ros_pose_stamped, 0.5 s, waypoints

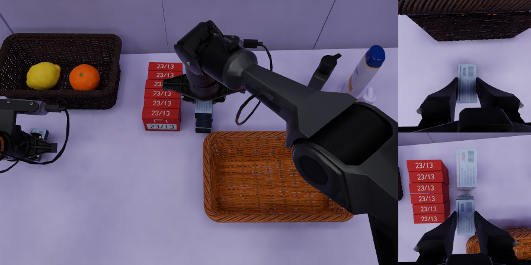R 431 -34 102, 25 -1 -97, -5 -100 0, 35. L 353 352 37, 45 -2 -89, -8 -100 -2, 35. Camera 32 -19 685, 47 -1 -88, -1 -100 0
right_pose: {position: {x: 0.4310, y: -0.0345, z: 0.1018}, orientation: {x: 0.991, y: -0.026, z: 0.128, w: 0.002}}
right_gripper: {position: 0.0351}
left_pose: {position: {x: 0.3528, y: 0.3518, z: 0.0366}, orientation: {x: -0.972, y: 0.043, z: -0.230, w: 0.002}}
left_gripper: {position: 0.0352}

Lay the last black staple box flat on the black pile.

right_pose: {position: {x: 0.4348, y: -0.0347, z: 0.0981}, orientation: {x: 0.991, y: -0.030, z: 0.132, w: 0.000}}
right_gripper: {position: 0.0331}
left_pose: {position: {x: 0.3527, y: 0.3518, z: 0.0366}, orientation: {x: -0.972, y: 0.042, z: -0.230, w: 0.002}}
left_gripper: {position: 0.0323}
